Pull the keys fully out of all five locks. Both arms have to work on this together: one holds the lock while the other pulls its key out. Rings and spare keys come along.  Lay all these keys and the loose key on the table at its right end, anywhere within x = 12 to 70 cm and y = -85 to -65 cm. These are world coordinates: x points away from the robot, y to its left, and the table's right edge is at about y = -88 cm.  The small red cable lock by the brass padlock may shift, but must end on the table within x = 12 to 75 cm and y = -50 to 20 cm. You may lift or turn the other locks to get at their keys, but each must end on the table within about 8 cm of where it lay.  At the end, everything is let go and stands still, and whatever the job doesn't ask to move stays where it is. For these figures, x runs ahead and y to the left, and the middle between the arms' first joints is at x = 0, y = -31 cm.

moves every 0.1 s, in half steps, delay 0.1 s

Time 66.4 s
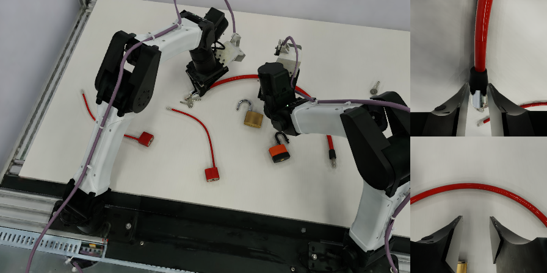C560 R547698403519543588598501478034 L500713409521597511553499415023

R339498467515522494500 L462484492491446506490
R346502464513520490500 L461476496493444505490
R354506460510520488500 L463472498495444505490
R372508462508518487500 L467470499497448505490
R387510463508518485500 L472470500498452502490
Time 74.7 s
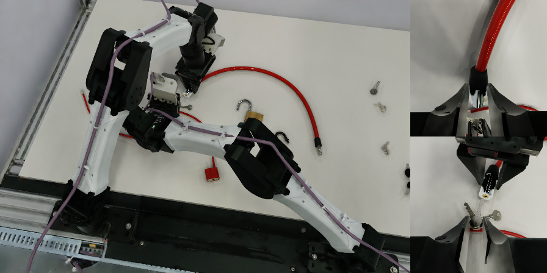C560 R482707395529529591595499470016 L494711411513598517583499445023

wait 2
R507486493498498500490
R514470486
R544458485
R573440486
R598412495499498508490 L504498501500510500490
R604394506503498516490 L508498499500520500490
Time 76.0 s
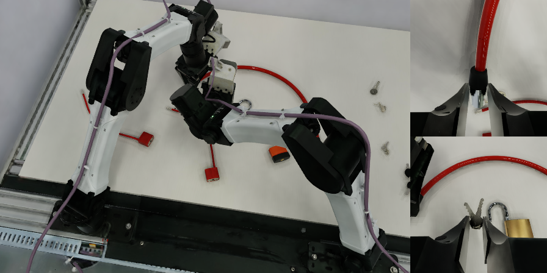C560 R521696394535533587593495464016 L494709412515597517569502428023

R669488554492486515490 L545518477493580497490
R661484556494482515490 L542530473491570497490
R656484554494478515490 L538540474489562498490
R654482552496476515490 L530560473488544498490
R654484552496476513490 L524572474486530498490
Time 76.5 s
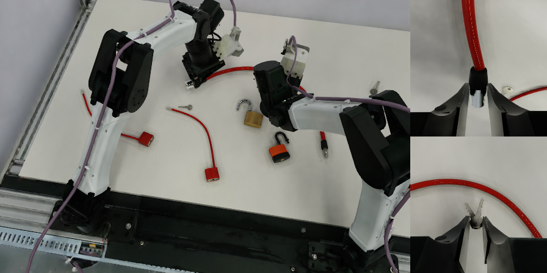C560 R562697402539544581591496459016 L497707412521597514539505408023

R654484552496474511490 L520568475486520498490
R652486553498474511490 L520564475486514498490
R652484555498472511490 L518556473486512498517
R652478563500472510490 L518550471484512499517
R649482570499472508490 L518546471484510499516
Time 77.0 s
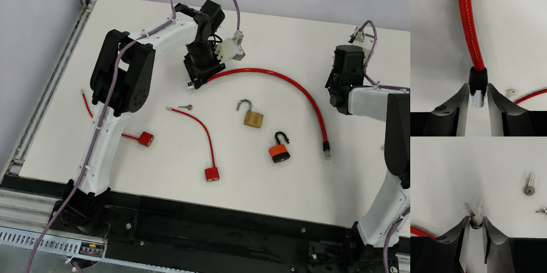C560 R602698410538552577590499456016 L498709413522597513533506406030

R646494564495470507490 L516540471484510501500
R622520552493470505490 L514514472484508501500
R602536545493472505490 L514490472484508501500
R564556532497472505490 L503438467484502501500
R537566529501474504490 L494400460484498501500
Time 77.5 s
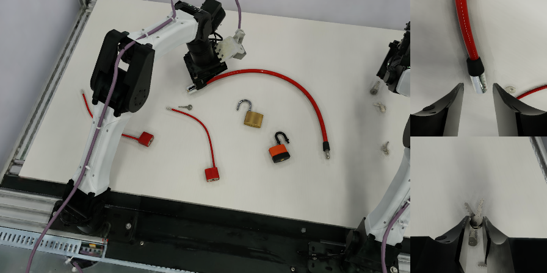C560 R636701418536556574590500457016 L499705413523597513532505405038

R514558524504476501490 L462408437482482501500
R509540531510478498490 L432424418482466501500
R504500538518480497490 L401456402482450503500
R499490531516482497490 L385484403481438505500
R495490519512486498490 L373506405483428505506
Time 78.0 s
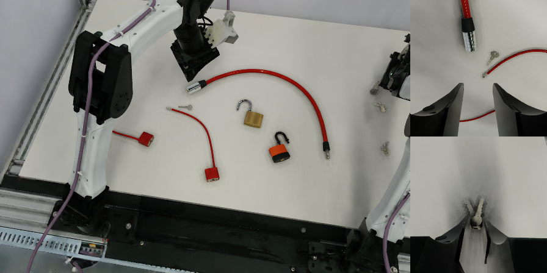C560 R641713420531560574592500462016 L489687403522597514545503411038

R490490516510486498490 L370512409485420504506
R490490516510486498490 L359508405486412504507
R490490514508486499490 L355498405490408504500
R490490514508486501490 L355498405490408504505
R490490514510486500490 L357502401486408504500
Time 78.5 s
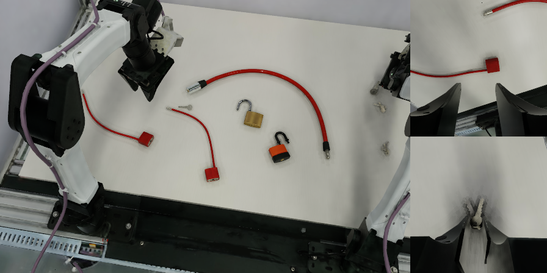C560 R641713420531559574592500462016 L461683385512598518582501443046

R490490514510486500490 L385526415484424503500
R490490514510486500490 L411550425480440503500
R490490516510488500490 L455570446480466501500
R490490514508488501490 L483574468482484501500
R492490513508488499490 L500556490488494500500
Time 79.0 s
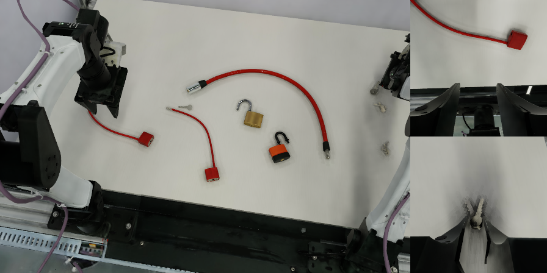C560 R641713420530559575593501463016 L442685371503598519598500481048

R492490511508488499490 L504538499492496499500
R492490511508490499490 L504530499492498499500
R492490511508490499490 L503528495490498500500
R494492511508490499490 L503528491488498500500
R492490511508490499490 L502528489488498500500
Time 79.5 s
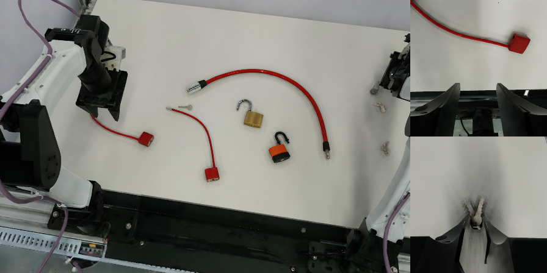C560 R641713421529559575593500464016 L442687372503598520598500482048

R494490511508490501490 L502530489488498500500
R492490511508490501490 L502530489488500500500
R491492509506490501490 L502528489488500500500
R494490511506492499490 L502528488486500500500
R493490509506492499490 L502528488488500500500
R494490511508492499490 L502528488486500500500
R494490511508492499490 L502528488486500500500
R493490509506492499517 L502528488486500500500
R493490509506492499517 L502528488488500500500
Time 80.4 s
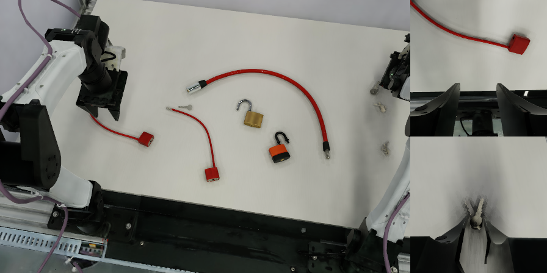C560 R641713421529559576593501464016 L442687372504598520598500483048

R493490509506492499516 L502528488488500500500
R493492509506492499500 L502528488488500500500
R493490509506492499500 L501524492488500500500
R493490509506492499500 L501522494490500500500
R493490509506492501500 L503520493490500500500
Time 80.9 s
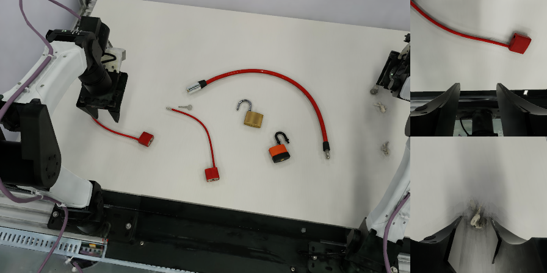C560 R641713421529559576593501464031 L442688371503598519598500483048

R493492509506492501500 L501516494492500499500
R493492509506494499500 L501514494492500499500
R489462508506494499500 L503514493492500499500
R483432507506494499500 L501514494492500499500
R431404499504476499500 L501514494492500499500
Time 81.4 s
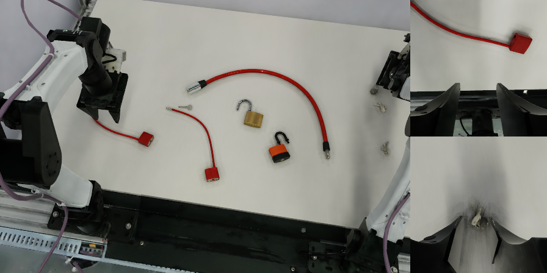C560 R640713421528559576594501465031 L442689371503598518598500483048

R383372490504458501500 L501514494494500499500
R327378485504434501500 L501514494494500501500
R282412476500416502500 L501514494492500501500
R259468463492406501500 L501514494494500499500
R257512449484402503500 L503514493494500499500
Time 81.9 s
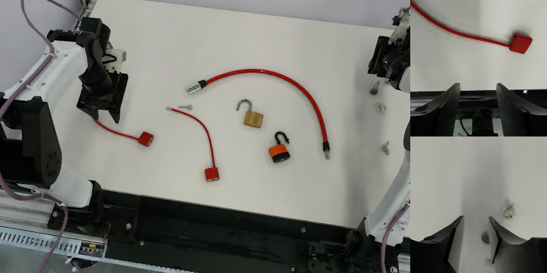C560 R620696420509557582599500489031 L442689371503598518598500483048

R262520443482402501500 L501514494494500499500
R266504442486402500500 L501512494494500499500
R268486442492402499500 L501512496494500499500
R268478442494400499500 L501512496494500499500
R272476443496400499500 L501512496494500501500
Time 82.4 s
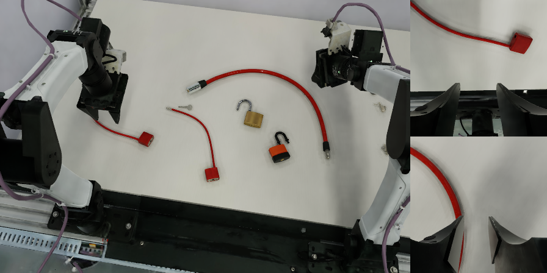C560 R578702413467567567590502543031 L442689371503598518598500483048

R275470449498402500500 L501512496494500501500
R279478448496402499500 L501512496494500501500
R280500438489402498500 L501512496494500499500
R290512430487406494500 L501512496494500499500
R302512424485410494500 L501512496494500499500
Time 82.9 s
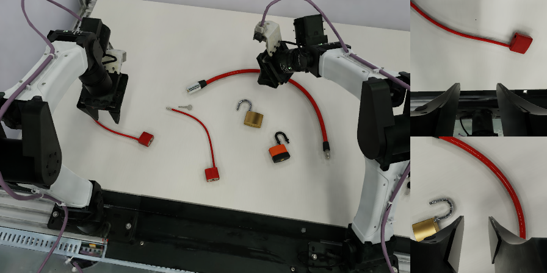C560 R537697408439569539553498585031 L442689371503598517598500483048

R324508427487418496500 L501510496
R343504430487426496500 L501510496
R363512431488440498500 L501510496
R374518433486452498500 L501510496
R393530436486468500500 L501510496
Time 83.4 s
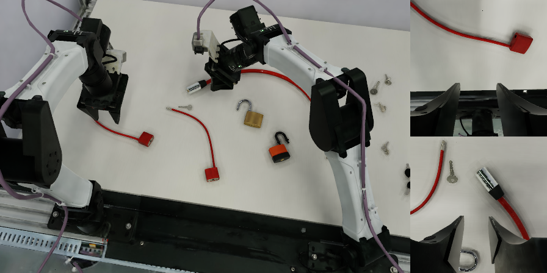C560 R504699403432573511512496599031 L442689371503598517598500483048

R406536446486480502500 L501508496
R438540453486488502500 L501506496
R459536470488494504500 L501502496
R477520481493496505500 L500502498
R482504489495498507500
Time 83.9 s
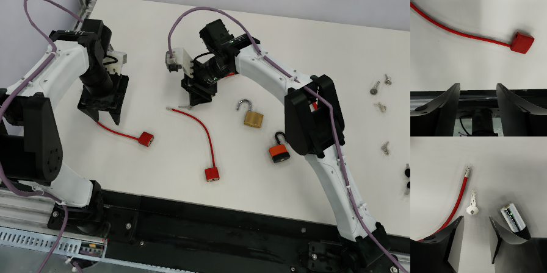C560 R491708397434575500501501600031 L441690371503599515598500483048

R484494488497498507500
R486494486495498507500
R485496484495496505500
R487496484495496505500
R487496482493496505500
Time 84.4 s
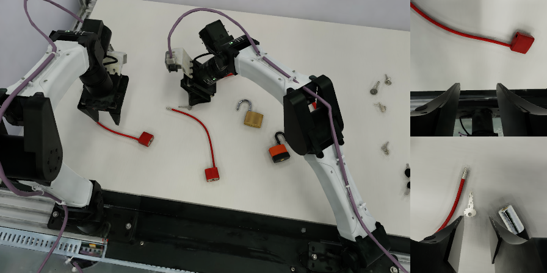C560 R491708398433574501502500600031 L441690371503599515598500483048

R487496482493496505500
R487496482493496505500
R487496482495496505500
R487496482495496505500
R487496484495496505500
R487496484495496505500
R480490479495502509500
R472482476496506513500
R474506474494506511500
R474512478496504511500
R476510488500502510500
R482522491499500508500
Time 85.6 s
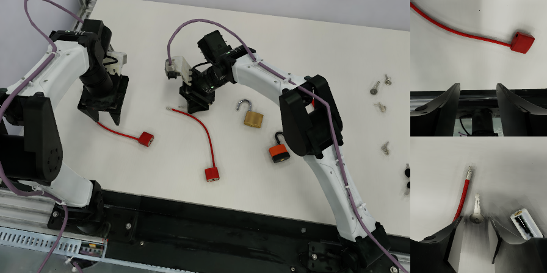C560 R489715396433574501506504600031 L441691371503599515598500483048

R489522483497498505500
R493520479494498501500
R499520478494498499500
R505520481493498497500
R505512481493498497500
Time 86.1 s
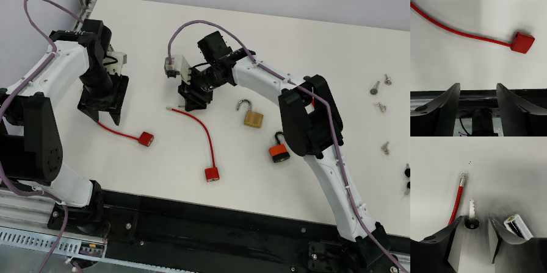C560 R488715398430571504506501600031 L441691371503599515599500483048

R505504481493498497500
R503504479493498497468
R503504481493498497468
R505504481493498497479
R503504481493498497482
R503506481493498497482
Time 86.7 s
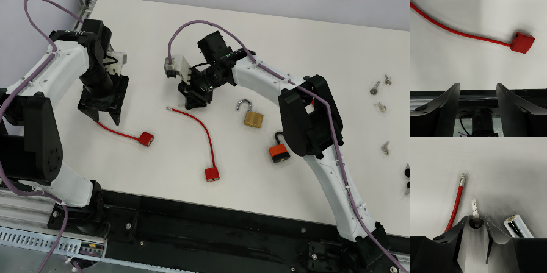C560 R488715398430571504506501600018 L441691371503599515599500483048

R503504481493498497482
R499452480496498501490
R495400479499498504490
R496386476
R495374481501498506490
R492386485505498507490
R492414485503496506490
R493442483
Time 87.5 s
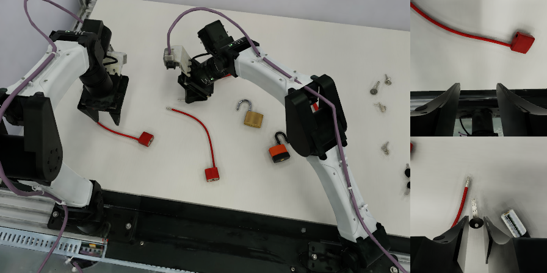C560 R488705397430572503506502600018 L441691371503599515599500483048

R493458483
R496502486498498500490
R500542488496498499490
R498540490
R498536488
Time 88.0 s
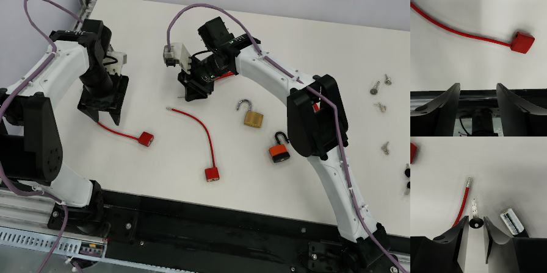C560 R488704397430572503506502600018 L441691371503599515599500483048

R498522490
R498512490
R498510490
R498510490
R498510490
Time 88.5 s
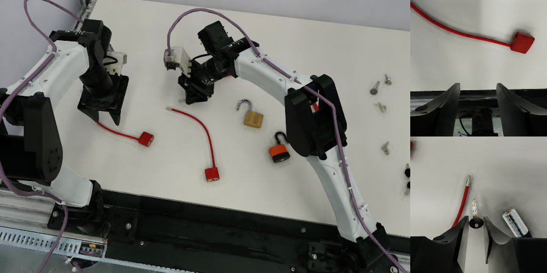C560 R489706397431572503506502600018 L441691371503599515599500483048

R498510488
R498510488
R498510490
R498510488
R498510488
R498510488
R498486488
R500462490
R531430493496500499490
R562398496498502500490
R595408501500514500490
R620418505503522504490
R641438508505534503490
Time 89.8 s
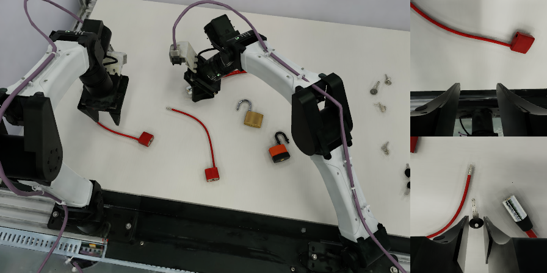C560 R496701396433574502510506599018 L441691371503599515599500483048

R641458518507542505490
R652476527509552505490
R667484532511560504490
R682484538513566504490
R689478543515570506490
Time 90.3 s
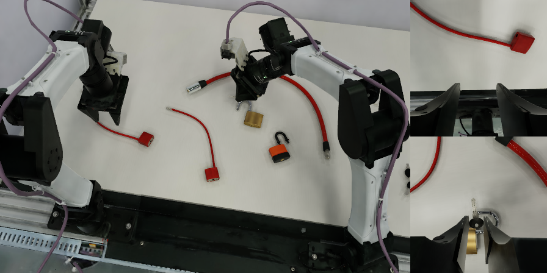C560 R528701395438576519538508592019 L441691371503599515599500483048

R690476547517570505490
R689480543515570504490
R688484539514568502490
R690488535512568500490
R693490530510568500490
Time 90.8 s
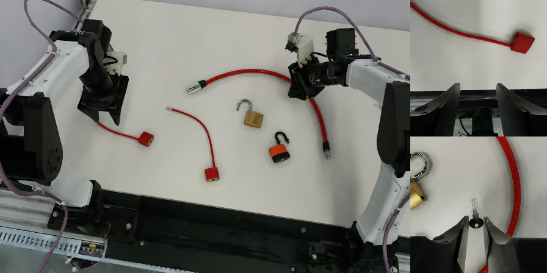C560 R566703401453575547575505566019 L441691371503599515599500483048

R695488530510568500490
R695490528510568498490
R696496526510568498490
R694506524506568499490
R697514528504568499490
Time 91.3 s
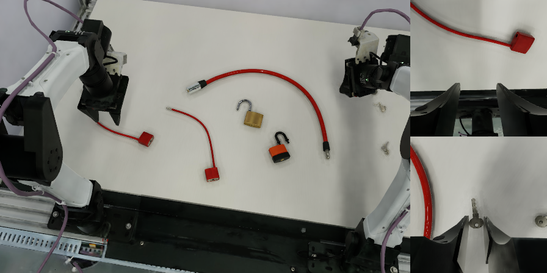C560 R604704405478574564596503529019 L441691371503599515599500483048

R691510532506566497490
R688500535508562497490
R659504531510548496490
R634512529510536496490
R597520521508522497490
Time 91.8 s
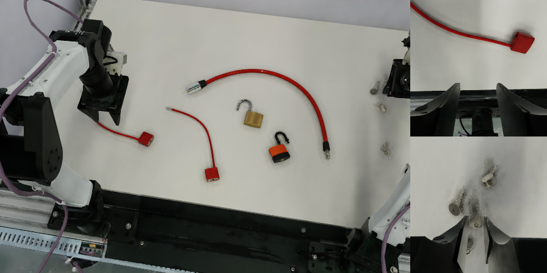C560 R638711408504575566600503492019 L441691371503599515599500483048

R570524517506512497490
R543506517508506497490
R526498512506504497490
R515498506
R511498504
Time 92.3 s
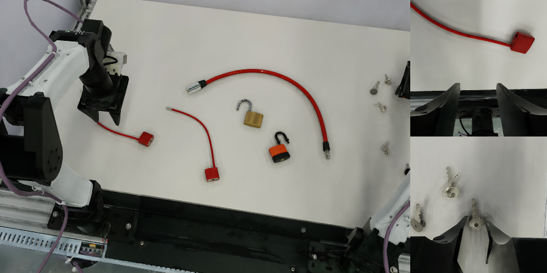C560 R648714409509573567599502485018 L441691371503599515599500483048

R511498504
R511498504
R511498504
R509498505
R506498501
R504498499
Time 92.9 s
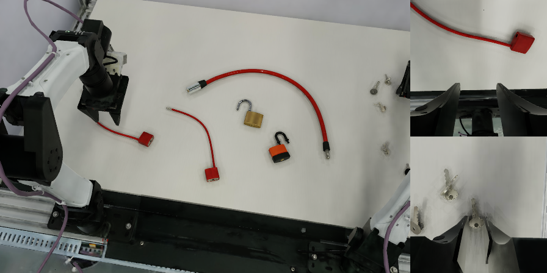C560 R649714410509573568599502485019 L441691371503599515599500483048

hold
hold
R502498500500500500518
R502498500500500500518
R502498500500500500517
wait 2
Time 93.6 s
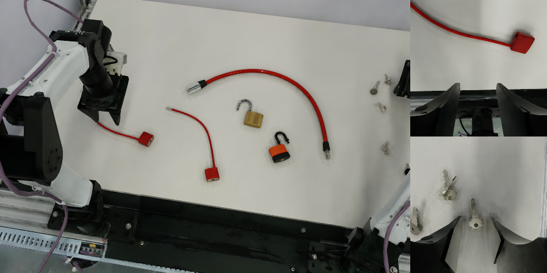C560 R649714410509573568599502484035 L441691371503599515599500483048

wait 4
R500474500
R500450500
R491398493
R482352487
R458314468
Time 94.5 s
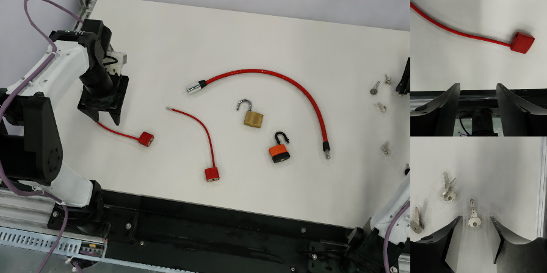C560 R649711410509574566599503484035 L441691371503599515599500483048

R441286459506500497500
R427338449506500497500
R419408446
R426486457
R439542461489498508500
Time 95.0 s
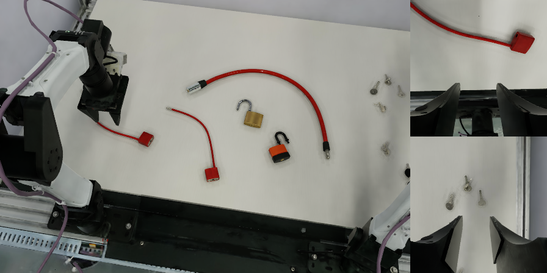C560 R643680404512569571599500483035 L441691371503599515599500483048

R464542477493500505500
R478518489
R484500501
R485490504
R484492503
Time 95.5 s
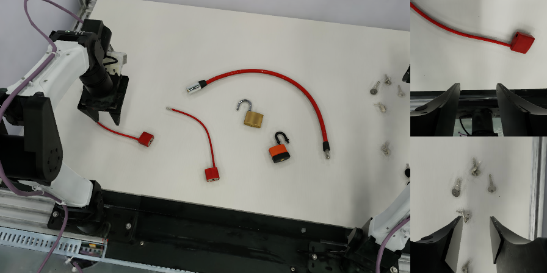C560 R639686400510574567598502483035 L441691371503599515599500483048

R484492501
R482494501
R482494501
R482494501
R482494501
R482494501
R484492501
R490484502
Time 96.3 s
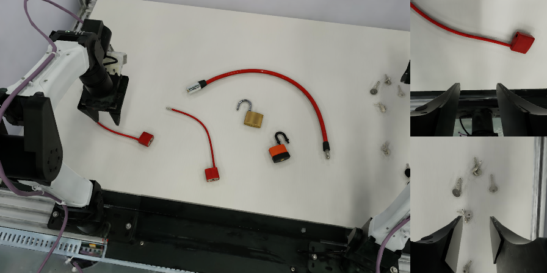C560 R638688400510574567599502483035 L441691371503599515599500483048

R496482503
R500486502
hold
hold
hold
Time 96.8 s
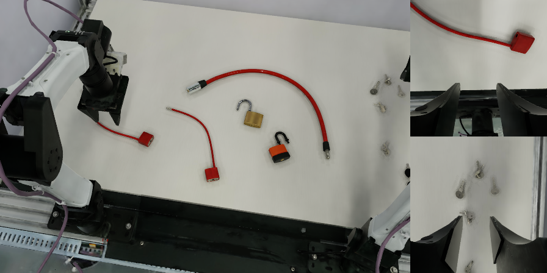C560 R637685400510572569599502483035 L441691371503599515599500483048

hold
hold
R500504498
hold
hold
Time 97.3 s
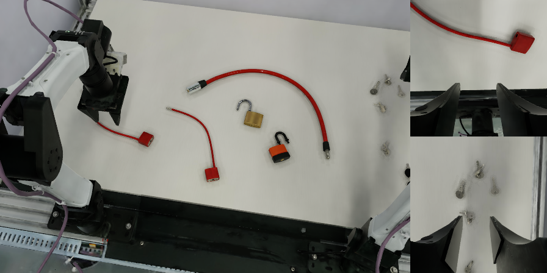C560 R637685400510572568599502483035 L441691371503599515599500483048

hold
hold
hold
hold
hold
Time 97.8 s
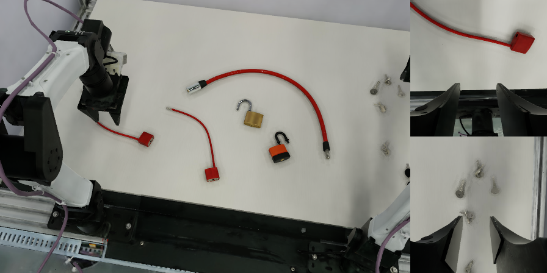C560 R637685400510572568599502483035 L441691371503599515599500483048

done
